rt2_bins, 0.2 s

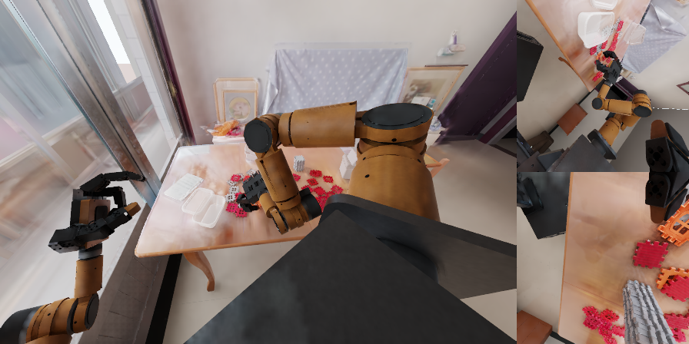R 488 -357 35, -20 -17 -96, -60 80 -2, 69, tips -95 -70 152, -117 -141 153, -93 -160 152, -38 -90 42, -19 -109 35. L 523 40 329, -39 -92 2, 92 -39 10, 69, tips -94 70 152, -117 143 154, -92 160 151, -37 91 42, -18 109 35. Base. Head -38 42. Camera 79 -39 686, 59 -46 -66, -61 -79 0

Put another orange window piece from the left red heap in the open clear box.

0 128 128 126 135 120 117 140 128 128 128 128 128 128 128 128 128 128 128 128 128 128 128 128 128 128 128 128 128 140 128 128 128 128 128 128 128 128 128 128 128 128 128 128 128 128 128 128 128 128
